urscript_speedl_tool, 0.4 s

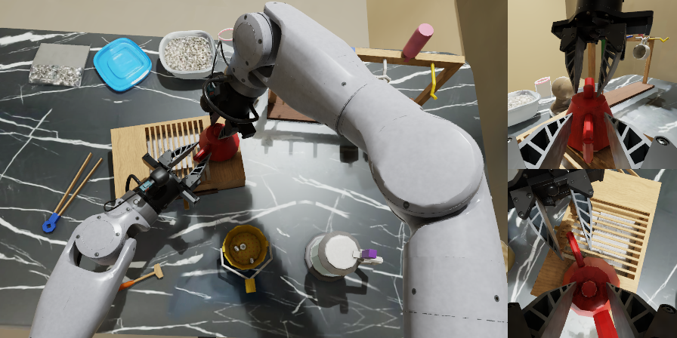R -45 710 309, -37 91 -20, -46 1 89, 31. L -77 733 268, 64 14 76, 77 0 -64, 34. Camera 854, 4 95 30, 100 -4 0

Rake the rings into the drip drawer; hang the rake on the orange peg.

speedl(in_tool([-0.011, -0.006, -0.108, 0.00, 0.03, 0.02]), a=5) # right
rq_move(156) # right
speedl(in_tool([-0.003, 0.001, -0.105, 0.00, -0.02, -0.01]), a=5) # left
rq_move(149) # left
